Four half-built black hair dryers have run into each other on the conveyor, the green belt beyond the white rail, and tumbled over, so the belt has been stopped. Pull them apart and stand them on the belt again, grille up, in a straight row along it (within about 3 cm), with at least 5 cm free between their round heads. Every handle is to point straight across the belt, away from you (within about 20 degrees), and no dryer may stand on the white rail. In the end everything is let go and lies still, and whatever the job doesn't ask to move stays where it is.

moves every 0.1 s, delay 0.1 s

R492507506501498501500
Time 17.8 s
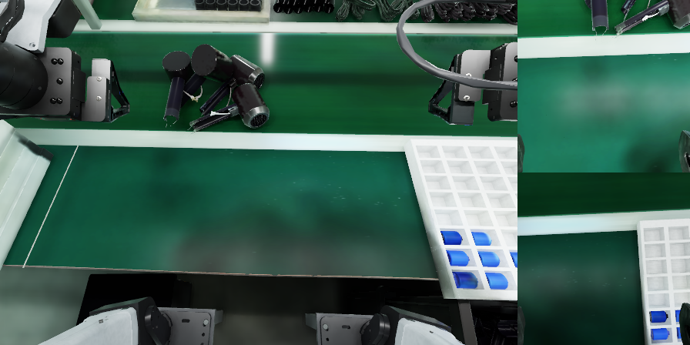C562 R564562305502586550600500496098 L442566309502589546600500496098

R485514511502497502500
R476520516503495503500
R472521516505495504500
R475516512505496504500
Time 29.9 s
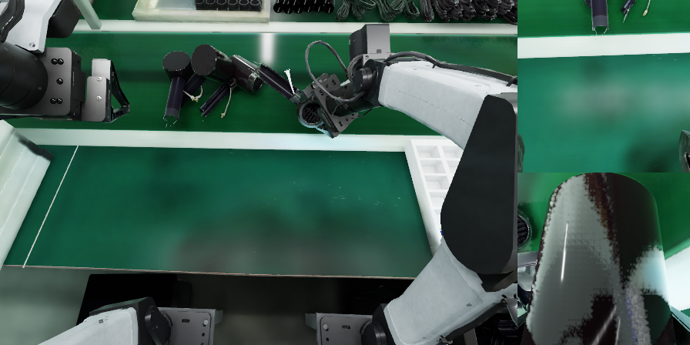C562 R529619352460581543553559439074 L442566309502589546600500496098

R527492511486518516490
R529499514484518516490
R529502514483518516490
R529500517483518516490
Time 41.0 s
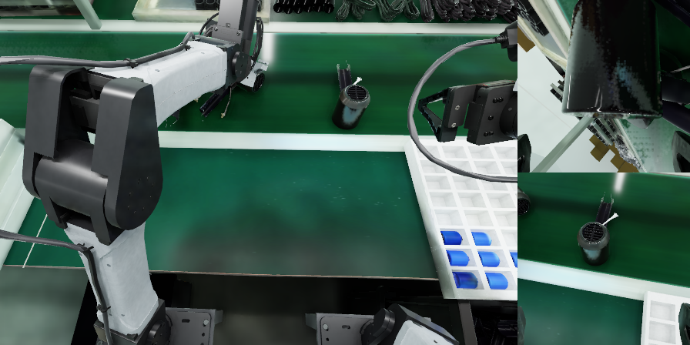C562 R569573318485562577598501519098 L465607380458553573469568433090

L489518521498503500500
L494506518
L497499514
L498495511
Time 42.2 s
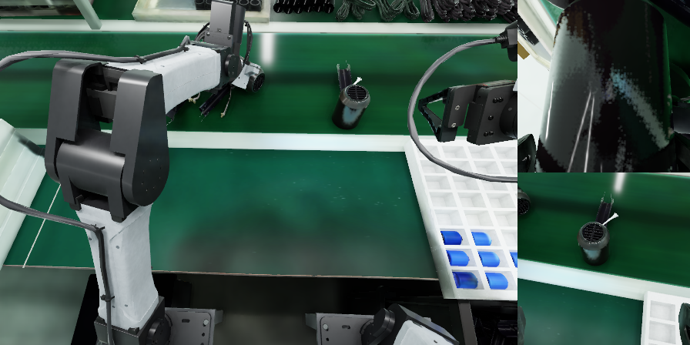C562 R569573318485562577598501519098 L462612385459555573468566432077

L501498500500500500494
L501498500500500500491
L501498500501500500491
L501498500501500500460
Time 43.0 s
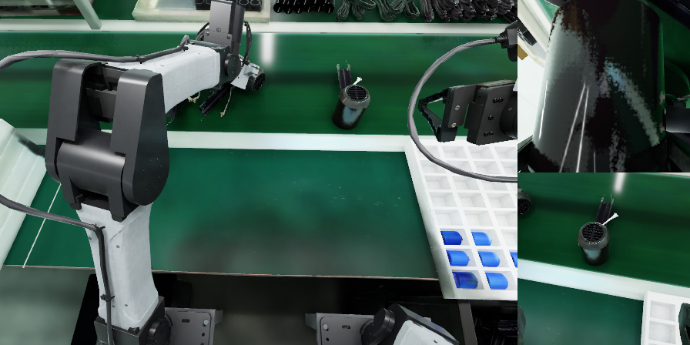C562 R569573318485562577598501519098 L463611385459556572467565431075

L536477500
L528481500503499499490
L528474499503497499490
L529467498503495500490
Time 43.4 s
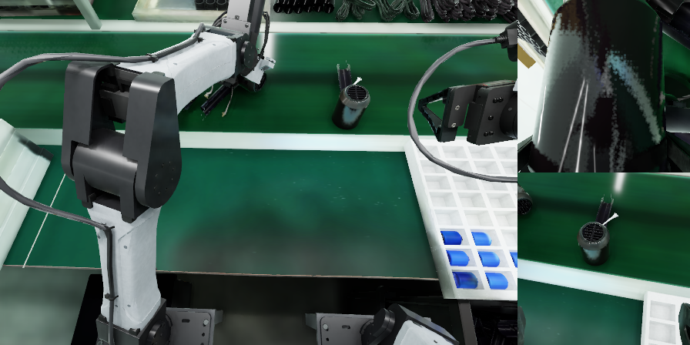C562 R569573318485562577598501519098 L474606385462559571465562430075

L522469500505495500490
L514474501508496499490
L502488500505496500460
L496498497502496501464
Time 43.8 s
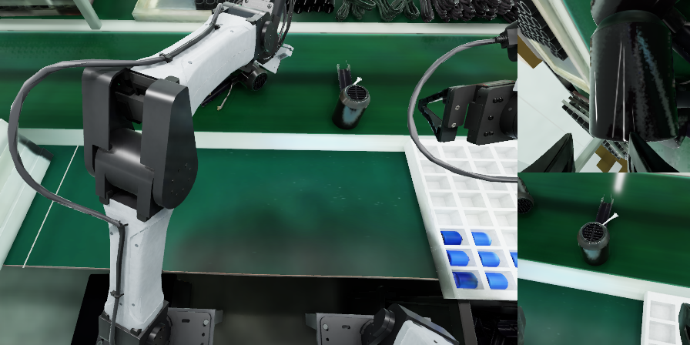C562 R569573318485562577598501519098 L481599385463556574466566433029

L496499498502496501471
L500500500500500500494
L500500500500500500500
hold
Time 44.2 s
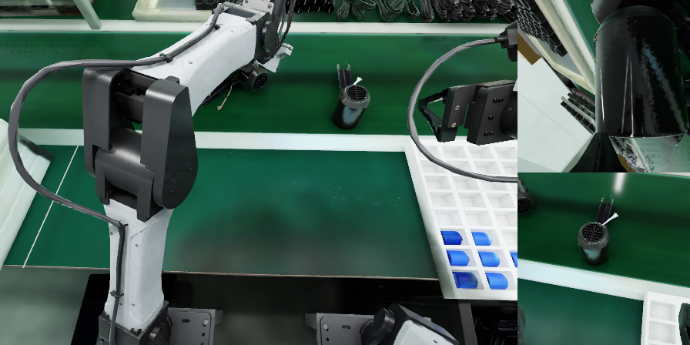C562 R569573318485562577598501519098 L480599385462556574467566433000

hold
L508495493
L514491485500502500500
L514487480501501500540
L515484476502501501540
L510493481504499501540
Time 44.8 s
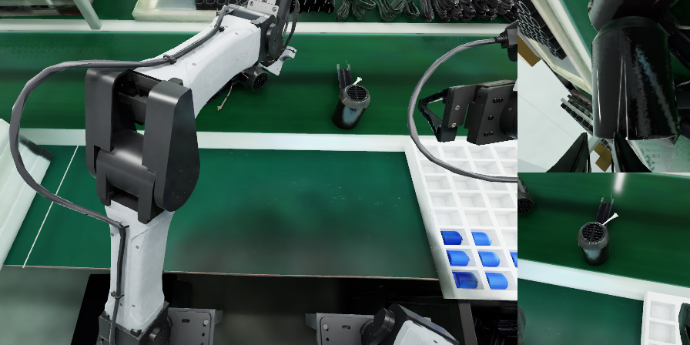C562 R569573318485562577598501519098 L484600382463556574466565433039

L504501488505497502540
L500506492504497502540
L498510493503497502521
L499510495503497502506
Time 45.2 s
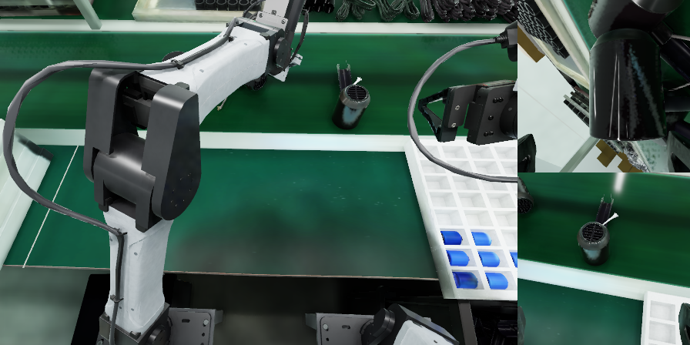C562 R569573318485562577598501519098 L485601381461552576466569435088

L500511495502498502500
L501512495501498502500
L501516494500498503500
L501517495500498503500
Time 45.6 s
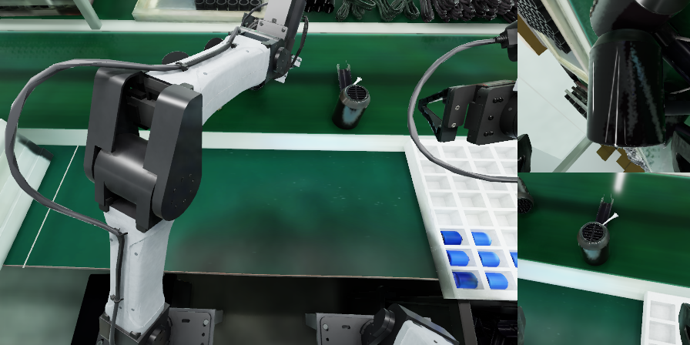C562 R569573318485562577598501519098 L485602381459549577468571438089

L501520495499499503500
L501523495499499503500
L501524494498499503500
L501522494497499503500
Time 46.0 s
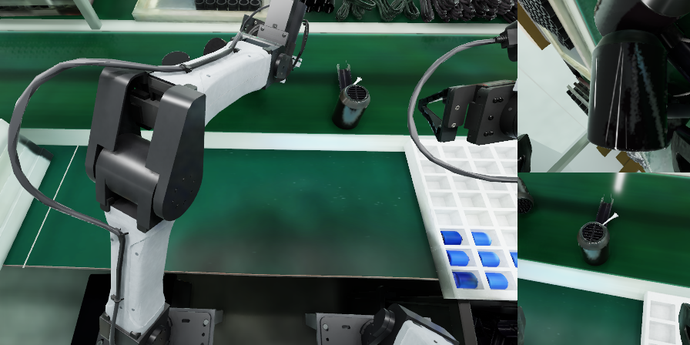C562 R569573318485562577598501519098 L485603382458546578468573440089

L501518494496500503500
L501515494497500502500
L501514494497500502500
L501514494497500502500
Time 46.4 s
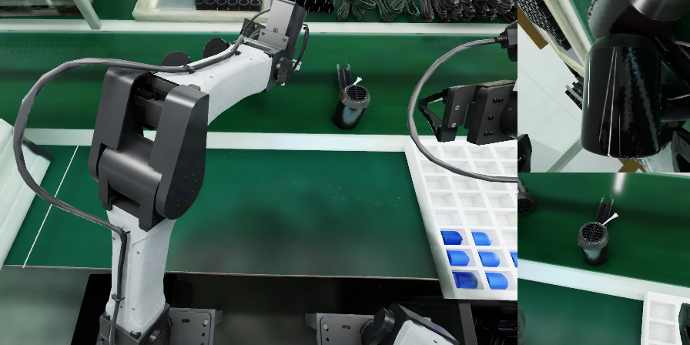C562 R569573318485562577598501519098 L485605381457547577468572439089

L501512495498500502500
L501508497
L501505499
hold
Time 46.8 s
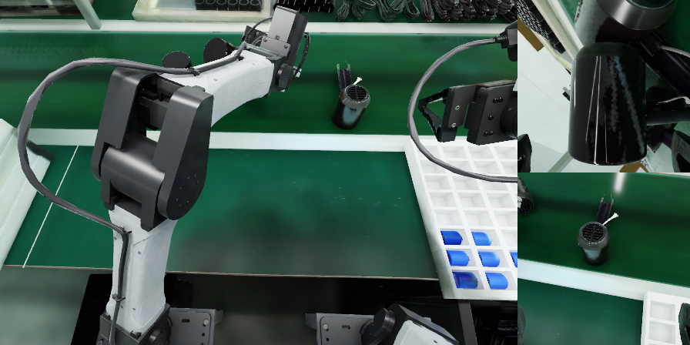C562 R569573318485562577598501519098 L485608380456547576467570437089

hold
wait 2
L495506509499501499500
L491513518
L487519525497502499500
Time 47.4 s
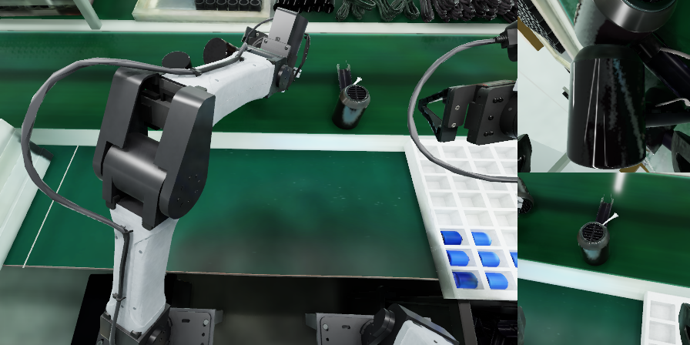C562 R569573318485562577598501519098 L486610381456547577467570437089

L485516529497502499500
L484506531
L489495525501502498500
L493493521502503498500
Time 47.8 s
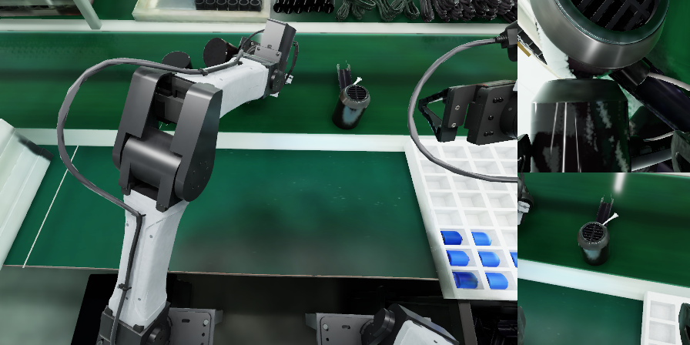C562 R569573318485562577598501519098 L481619387456551574467567434089

L495494520501503498500
L493496520501503498500
L492496518
L493494514
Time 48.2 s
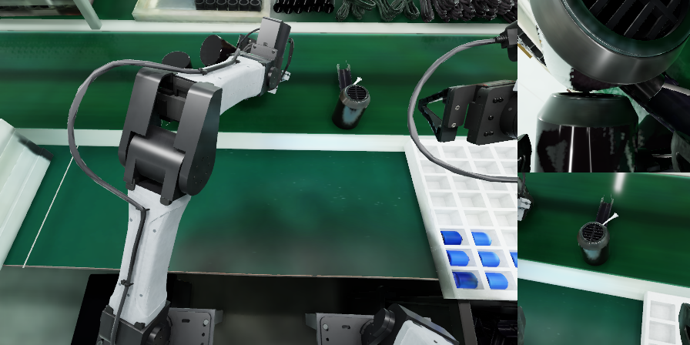C562 R569573318485562577598501519098 L480621390457551574467568434089

L495492515
L495491516501502499500
L494492517
L492493516
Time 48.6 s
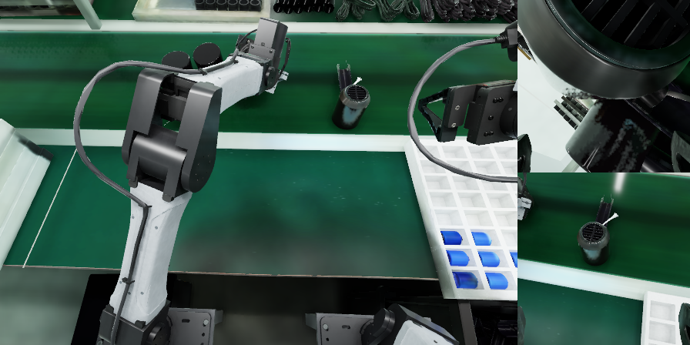C562 R569573318485562577598501519098 L480622393457551575467568435089

L492493512
L494492509
L495491508
L496490508
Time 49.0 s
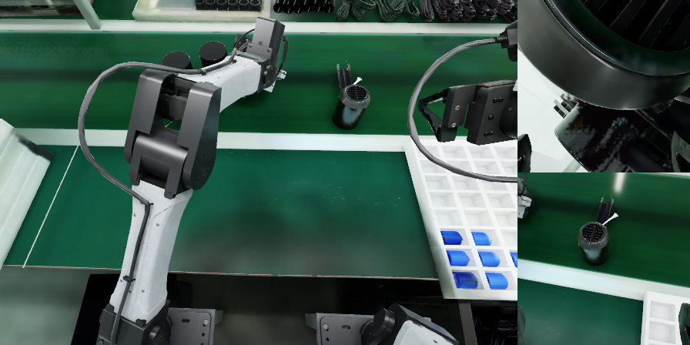C562 R569573318485562577598501519098 L479622394457551575467568435089

L496490508
L496490508
L496492506
L497496504
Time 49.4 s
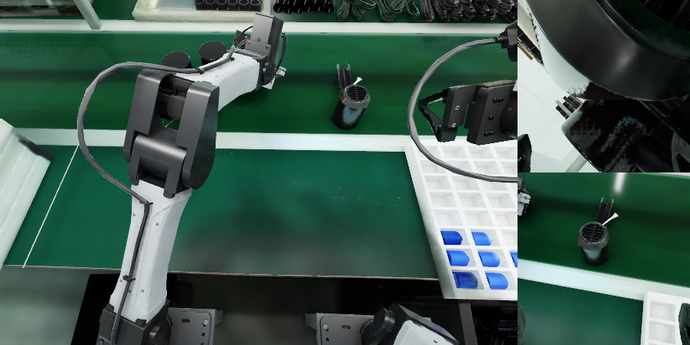C562 R569573318485562577598501519098 L478620396458551575467569435089

L499499501
L501499501
hold
L500499500501500499488
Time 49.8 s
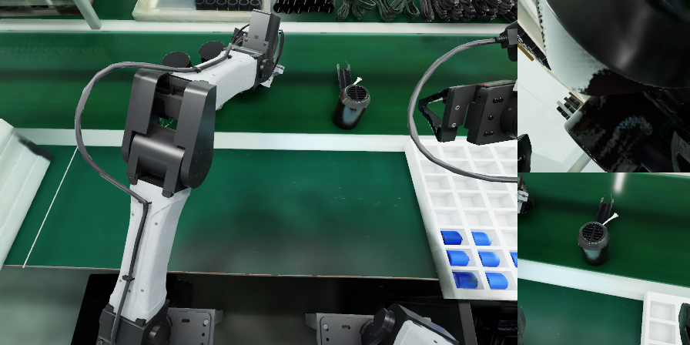C562 R569573318485562577598501519098 L478620396459551576466568435089

L500500500501500500488
L500501499500500500487
L500501499500500500493
L500501499500500500492
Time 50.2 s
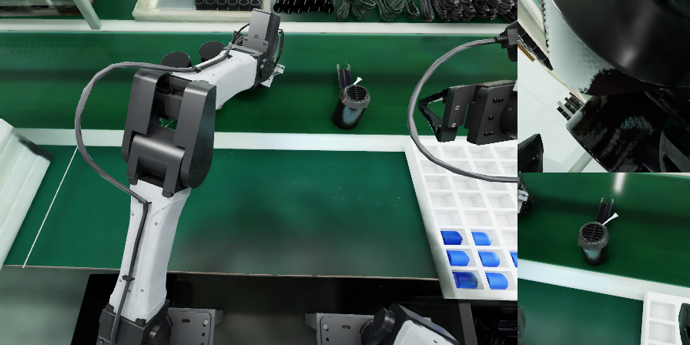C562 R569573318485562577598501519098 L478620396459551576466568435071

L500500499500500500495
L500500499500500500460
L500501499500500500460
L507488495501500499460
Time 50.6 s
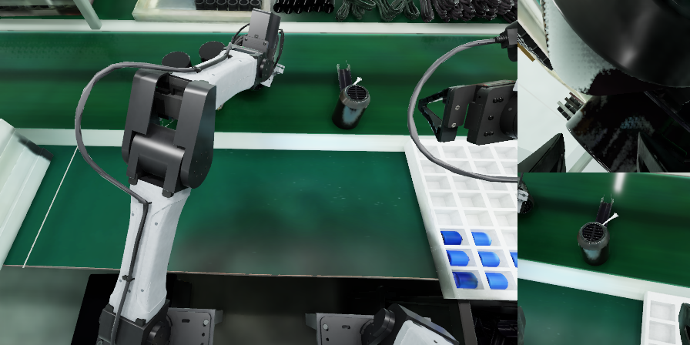C562 R569573318485562577598501519098 L478619396459551576466569436028

L513477491501501499471
L514466485501500500485
L514453482502499499500
L513450486505499498500
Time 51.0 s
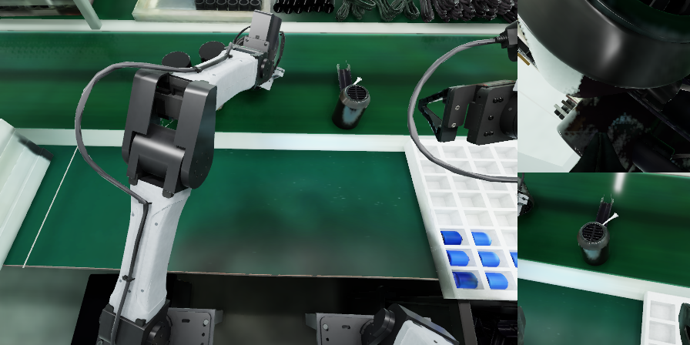C562 R569573318485562577598501519098 L479620393458555573464563432000

L510453493507498497500
L504464496506498498500
L502472497505498498500
L503472498506498498500
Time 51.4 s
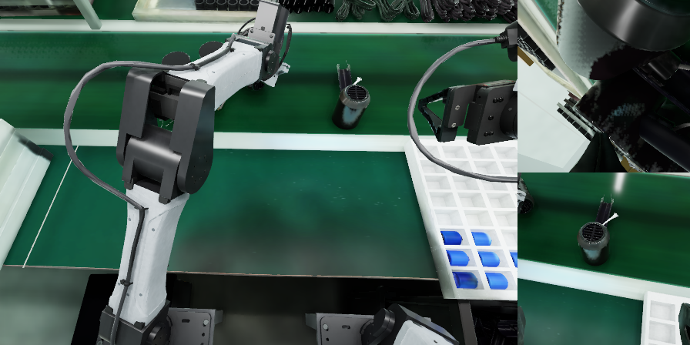C562 R569573318485562577598501519098 L480615391459554573464565433000

L503472498506498498500
L503475498505498499500
L503480499504499499500
L503489500
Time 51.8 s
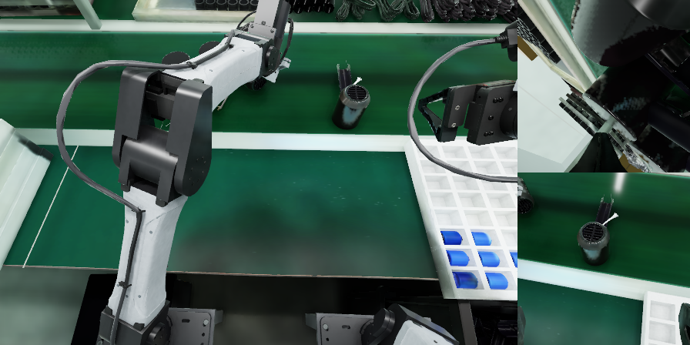C562 R569573318485562577598501519098 L481609391458551575466568435000

L501495501
L500499501
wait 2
L497497496500499496540
L493496490500497492540
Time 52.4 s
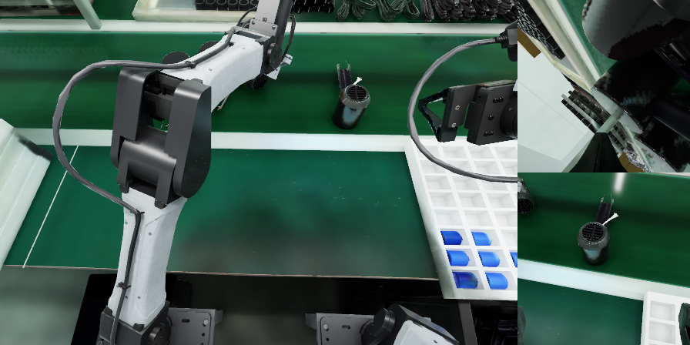C562 R569573318485562577598501519098 L481608391458551575467569435016

R493506507501498500500 L487493481501495486540
R486511515501496500500 L482495474501494481540
R477520522500494501500 L481501471500493479540
R471532524497493504500 L478507472499492478530
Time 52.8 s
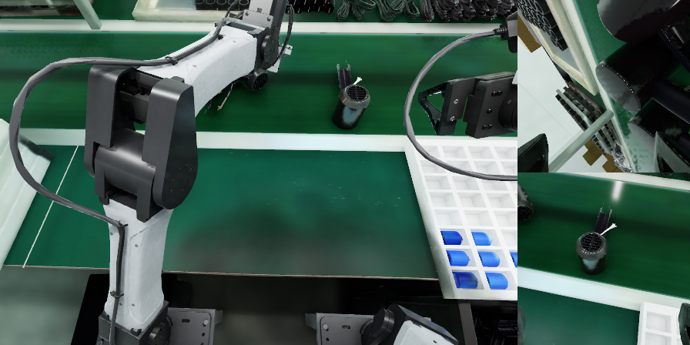C562 R567570322484557581597496522098 L479600384462553576481576438083

R474537521495495505500 L479513476497493481515
R475538521494496505500 L482515477496494482505
R473537523495495504500 L483515477497495482500
R470538525495494504500 L483514475497494481500
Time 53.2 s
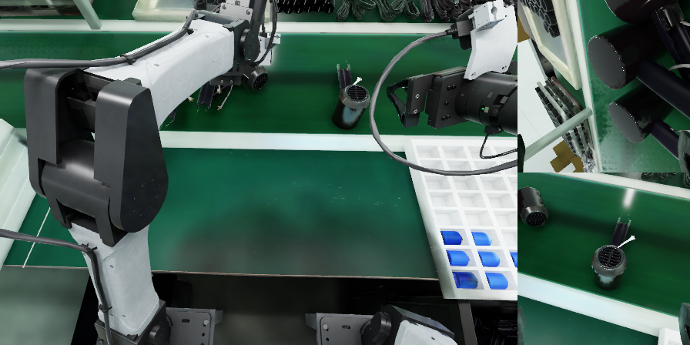C562 R558576331477555580596498529098 L473598377467558574500579438097

R479535515494496504500 L487515482497496486500
R478535515494496504500 L487513482497496486500
R475533519496495503500 L486516478496496485500
R469538524495494503500 L482515474496495483500
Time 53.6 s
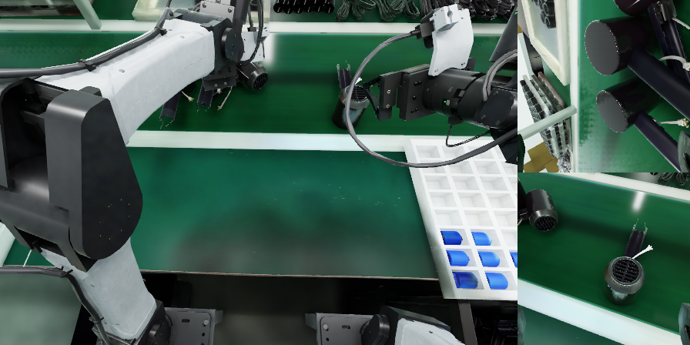C562 R552581339471554579594499535098 L470595372471561574515579440097

R478537514493496503500 L486514481496496487500
R478536513494496503500 L487513480496496486500
R475534517496495502500 L486516477496496485500
R468539522496493503500 L482516471495495483500
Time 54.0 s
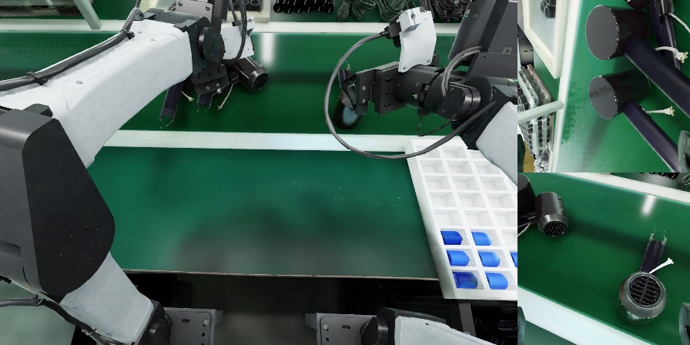C562 R545586346466553578592500540098 L465592366476563573529577443097

R476535513494495502500 L486515479495497487500
R477532514495496502500 L487513478496497486500
R475527519498495502500 L486516475495497485500
R469531525498493502500 L482516469495496483500
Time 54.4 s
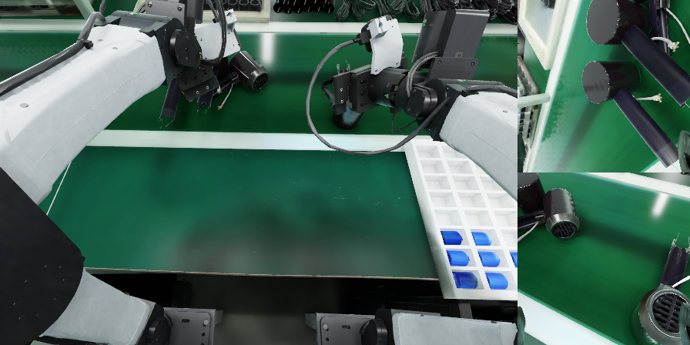C562 R537594352461553575589502545098 L460590359480565573542573446097

R477525517497495502500 L488515478496497486500
R476519518499495502500 L489514476496497486500
R473516523500494502500 L487516472495497484500
R466522528500492502500 L480515466494496482500
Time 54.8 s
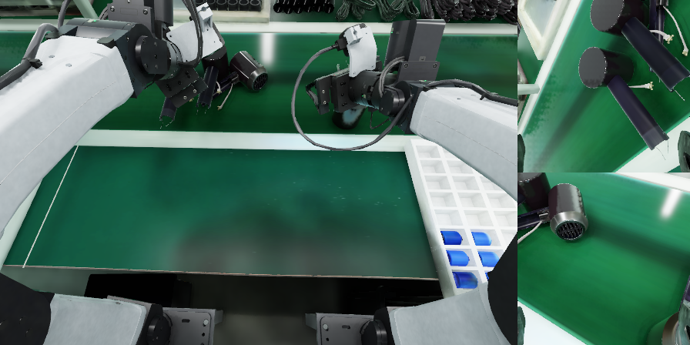C562 R531600359457553573587503549098 L455587352485566573554568450097

R474522517498494502500 L487514476495497486500
R474522516498494502500 L489513475496498486500
R471519520500493503500 L487516470495498484500
R465522526501491503500 L480515463494497483500
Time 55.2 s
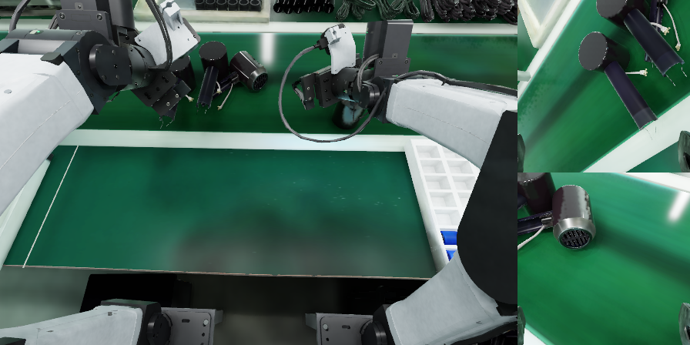C562 R525605366453552572585503553098 L448583343490567574565560454097

R471523516498492503500 L488512473496499486500
R471524515498492503500 L491512475496499485500
R468522520500491503500 L490515472495499483500
R462524525500490503500 L484515467495497480500
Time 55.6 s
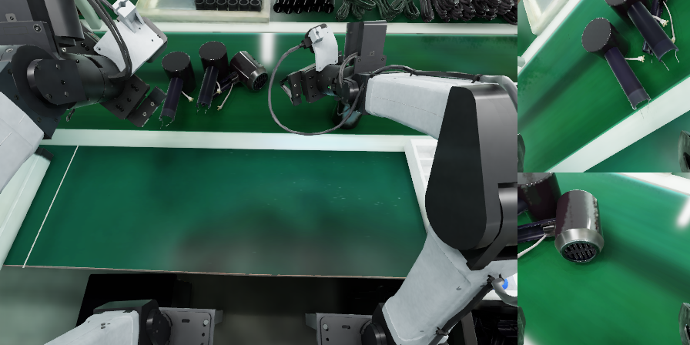C562 R518610374449551569582504558098 L442579334494567574575552459097

R460530523499490503500 L488510471497498479500
R462529521499490503500 L493510476497499479500
R466526518499491502500 L498514482496500481500
R471522515499492502500 L500517486495500483500
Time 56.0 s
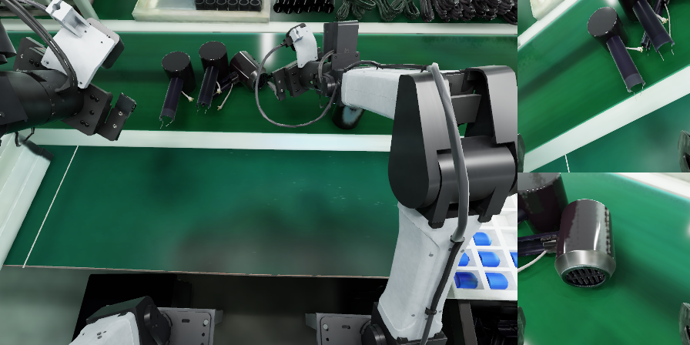C562 R509617383443549566577505564098 L435575325499565576585540466097

R478517506499493502500 L501514488496499479500
R484515499498495501500 L500511489497497476500
R487514496498496501500 L502510493498498479500
R488513496498496501500 L506507497499498478500
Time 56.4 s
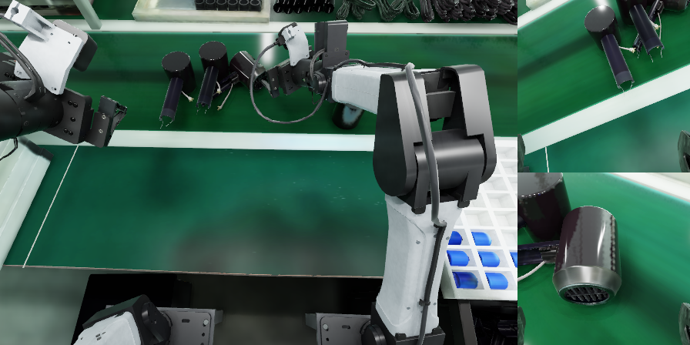C562 R506618385441548565576505565098 L433575321506565576592526471097

R488513496498496501500 L507505499499497477500
R488513496498496501500 L506507500498498481500
R490511497498497501500 L506505500498499484500
R494506498 L505503501498500487500
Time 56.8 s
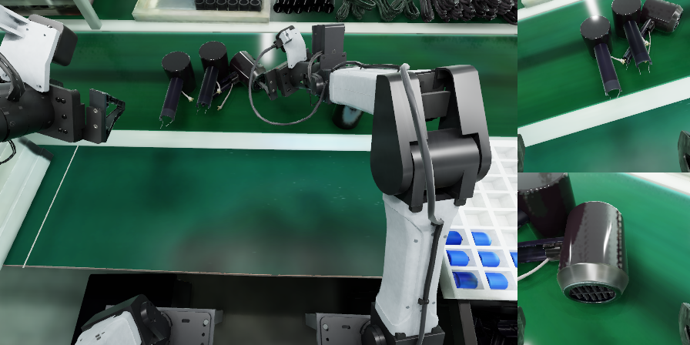C562 R504621384439549562574507567098 L435574321512563577596512475097

R498501500 L503500502499500489500
R500498501 L502497503500500490500
L501498502499500491500
L501502502498500492500
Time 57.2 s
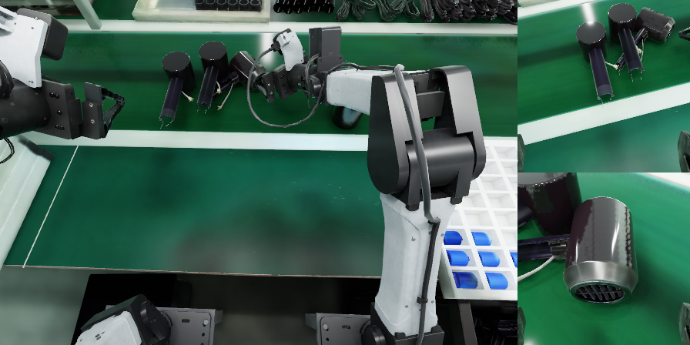C562 R503621384438549562573507568098 L435571320515561578597505477097

L500504503498501494500
L500507503498501495500
L500508503498502496500
L500509503498502496500
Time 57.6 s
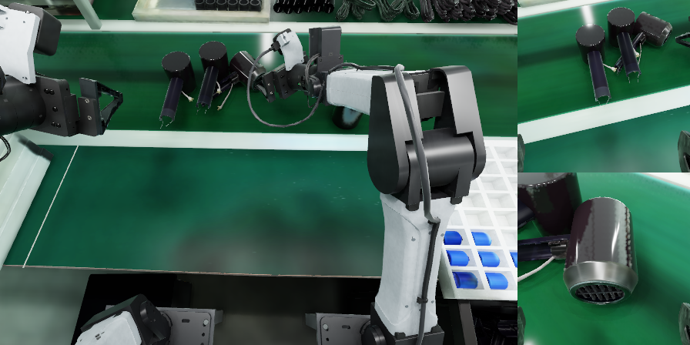C562 R503621384438549562573507568098 L435570320515561578597504478097

L500508503498502496500
L500509503498502497500
L500507503498501498500
L500504501
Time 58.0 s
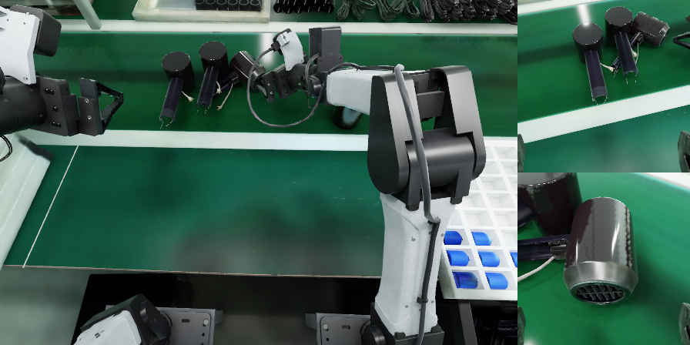C562 R503621384438549562573507568098 L435572321518561577597500477097

L500503500
hold
L500502500
hold
L500502500
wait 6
R492504507501501499500
R484509514
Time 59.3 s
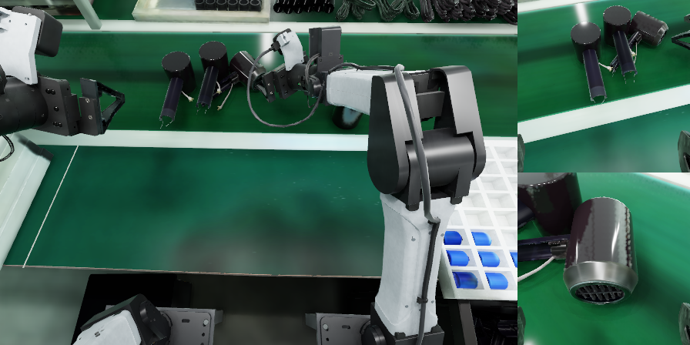C562 R503621385438548562573507568098 L435572321519561577597500477097

R477518519501502498500
R473526520499503498500
R477527519499503498500
R484524517499503499500
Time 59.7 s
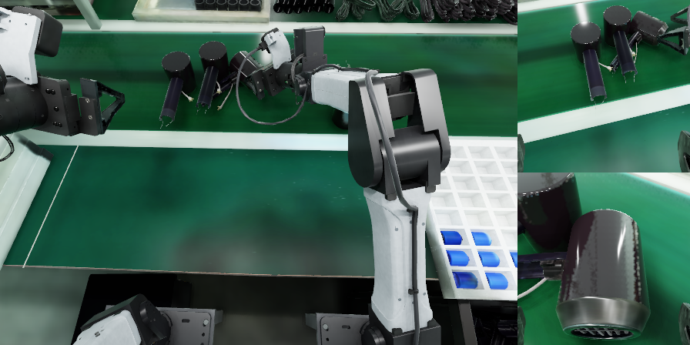C562 R494627392438548563573504568098 L435572321518561577597500477097

R490519514499503499500
R492515511498503499500
R492513508
R492512506
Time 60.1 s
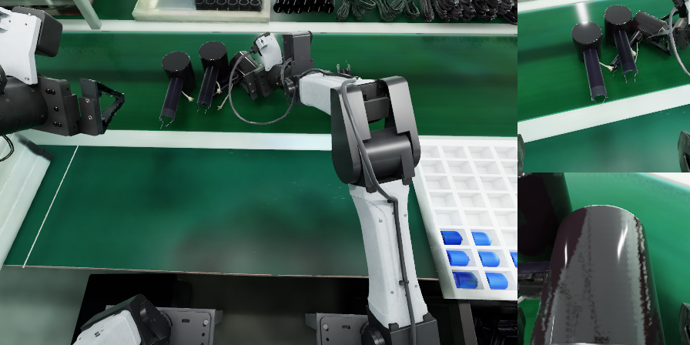C562 R492631397440547564574504567098 L435572321518561577597500477097

R494510502
R497509500
R498507499
R498506499
